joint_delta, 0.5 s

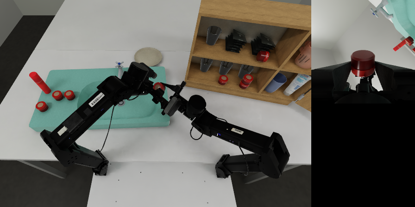R joints 46 73 44 34 -3 -44, 278 16 232, 63 77 10, -51 51 -69, 47. L joints -41 80 91 -52 3 2, 273 30 242, 52 -55 -65, 72 69 0, 68. Camera -193 29 837, 54 1 -84, 1 -100 0

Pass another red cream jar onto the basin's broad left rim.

R499499499499499499523 L496505496512497495467
